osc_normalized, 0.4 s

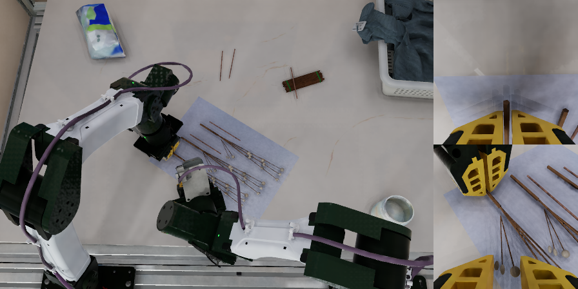R 219 88 37, 75 28 -59, 34 -94 -1, 18. L 302 151 20, -7 -14 -99, 84 -55 2, 3. Camera 0 -4 856, 35 5 -93, 3 -100 -4

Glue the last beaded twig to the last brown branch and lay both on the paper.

[0.001, -0.005, -0.002, -0.003, 0.003, -0.003, 1.00, 0.002, -0.001, 0.005, 0.000, 0.000, 0.000, 1.00]
